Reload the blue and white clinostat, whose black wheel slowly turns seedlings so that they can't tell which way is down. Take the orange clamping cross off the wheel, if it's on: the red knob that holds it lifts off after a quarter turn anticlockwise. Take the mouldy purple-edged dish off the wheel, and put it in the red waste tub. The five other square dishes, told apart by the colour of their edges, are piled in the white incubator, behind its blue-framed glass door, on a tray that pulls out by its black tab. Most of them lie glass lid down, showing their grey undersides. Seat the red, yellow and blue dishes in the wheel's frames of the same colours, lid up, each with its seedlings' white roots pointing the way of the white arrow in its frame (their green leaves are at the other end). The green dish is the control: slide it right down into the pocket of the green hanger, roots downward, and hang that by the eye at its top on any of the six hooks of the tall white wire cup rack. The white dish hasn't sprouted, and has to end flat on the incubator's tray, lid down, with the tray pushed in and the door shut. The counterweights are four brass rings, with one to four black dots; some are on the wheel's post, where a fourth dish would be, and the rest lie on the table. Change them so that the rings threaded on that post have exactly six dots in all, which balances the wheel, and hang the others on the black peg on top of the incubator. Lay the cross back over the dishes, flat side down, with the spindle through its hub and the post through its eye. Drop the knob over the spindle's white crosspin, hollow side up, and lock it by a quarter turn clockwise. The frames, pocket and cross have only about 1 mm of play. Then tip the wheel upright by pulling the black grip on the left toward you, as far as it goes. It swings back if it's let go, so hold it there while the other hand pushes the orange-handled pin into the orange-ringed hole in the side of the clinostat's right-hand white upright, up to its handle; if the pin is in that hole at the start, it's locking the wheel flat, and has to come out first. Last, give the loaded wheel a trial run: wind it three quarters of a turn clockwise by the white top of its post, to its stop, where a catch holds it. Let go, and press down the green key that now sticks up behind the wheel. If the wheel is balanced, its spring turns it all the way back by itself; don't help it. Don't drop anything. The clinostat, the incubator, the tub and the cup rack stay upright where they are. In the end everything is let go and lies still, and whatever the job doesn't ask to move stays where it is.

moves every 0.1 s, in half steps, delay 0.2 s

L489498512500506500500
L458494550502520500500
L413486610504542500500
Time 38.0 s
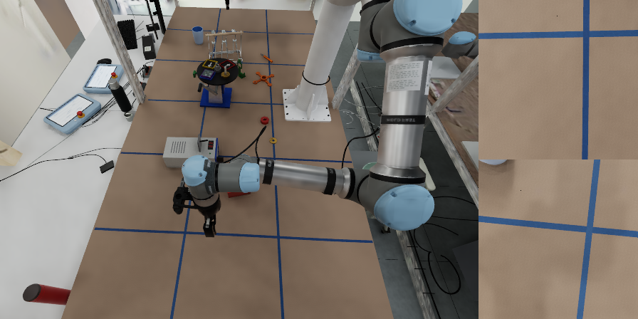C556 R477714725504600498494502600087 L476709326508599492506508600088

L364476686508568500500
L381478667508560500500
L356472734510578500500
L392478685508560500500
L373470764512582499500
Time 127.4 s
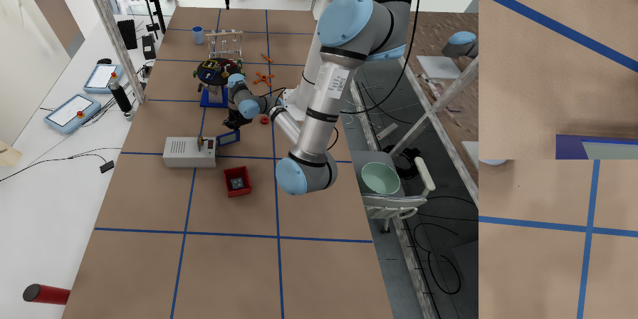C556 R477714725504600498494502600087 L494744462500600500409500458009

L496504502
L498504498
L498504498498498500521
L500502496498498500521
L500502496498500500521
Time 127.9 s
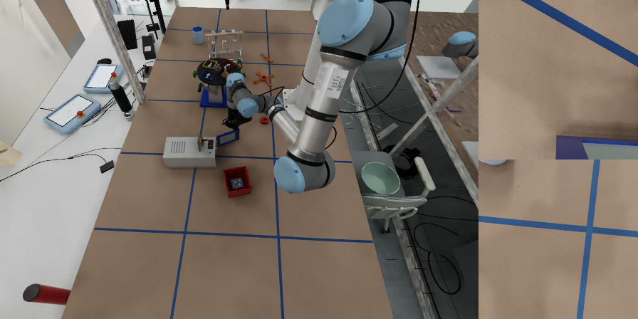C556 R477714725504600498494502600087 L494744463500600501411501455010

L500502496498500500521
L502502498500500500510
hold
hold
hold
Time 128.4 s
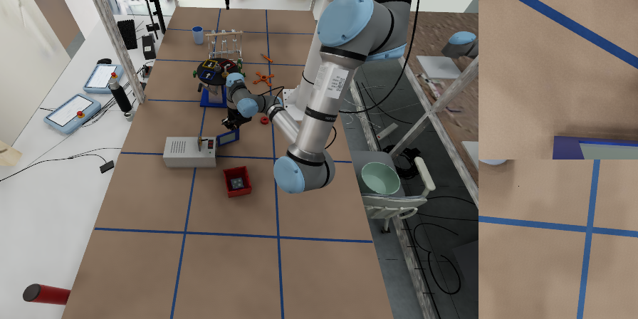C556 R477714725504600498494502600087 L493744462500600500411500455030

hold
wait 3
L502488500
L500476500
L500466500
L500466498
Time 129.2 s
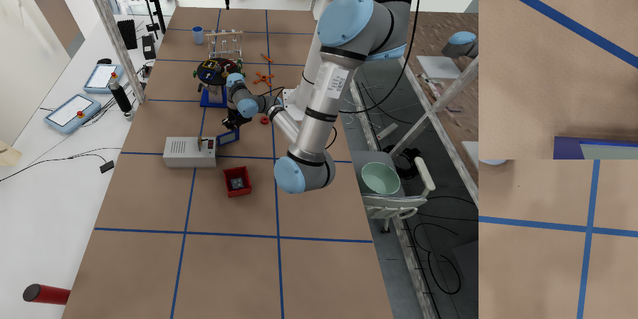C556 R477714725504600498494502600087 L494744463500600500411500455030

L496460498
L496456498
L496454498
L496458498
L496468500
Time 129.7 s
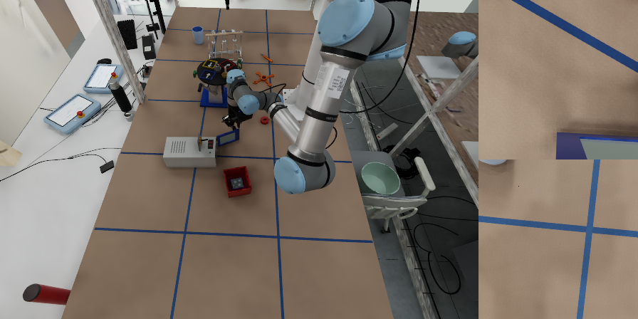C556 R477714725504600498494502600087 L494739462500600500411500455030

L496480500
L496488500
L496492500
L496494500
L498496500
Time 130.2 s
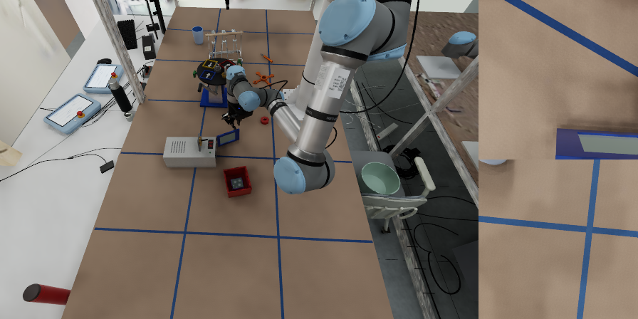C556 R477714725504600498494502600087 L494735462500600500411500455030

L498496500
hold
hold
hold
hold
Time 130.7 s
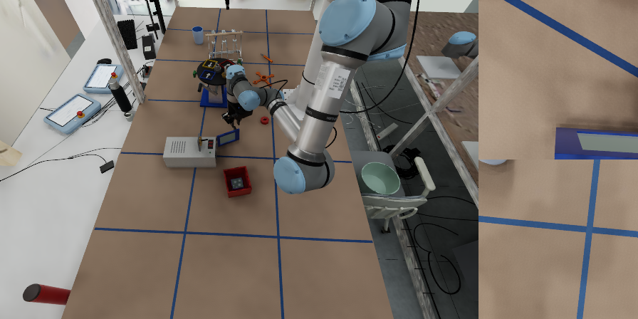C556 R477714725504600498494502600087 L493734462500600500411500455030

hold
L500500496500504500500
L497494484500516502500
L493486468502532506500
L490476450504550510500
L487466434505568514500
L485458425505578516500
L487454422503584518500
L489454424501582518500
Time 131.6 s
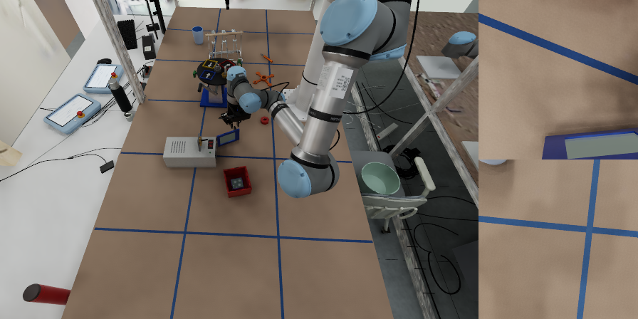C556 R477714725504600498494502600087 L492731456496600503403497477030

L491458434501574518500
L494466450501556514500
L497476466500538510500
L497486480500522506500
L499492488500512502500
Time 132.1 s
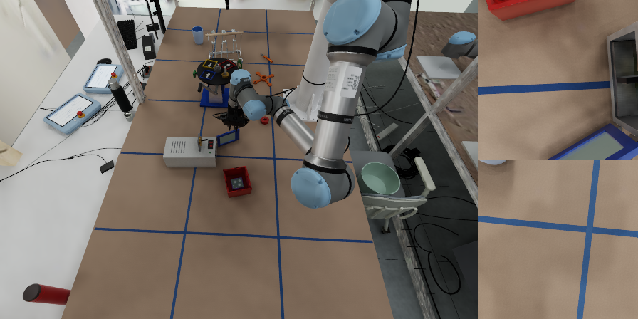C556 R477714725504600498494502600087 L491725447489599506402489514030

L500498494
hold
hold
hold
hold
